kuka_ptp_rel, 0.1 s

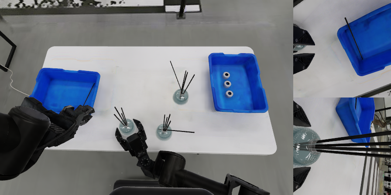R joints -13 -20 71 -102 -30 14 -40, 364 131 22, 78 46 -41, 51 -86 0, 80. L joints 15 161 -3 -152 -131 -18 -13, 358 244 208, 47 -10 -88, 76 -46 46, 17. Camera 151 -1 856, 39 4 -92, 3 -100 -3

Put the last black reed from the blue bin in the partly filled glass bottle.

R: GRIP(59.5)
L: PTP_REL {A1 2.65, A2 0.71, A3 -5.46, A4 -0.03, A5 -9.40, A6 -2.10, A7 -4.61}
L: GRIP(17.2)
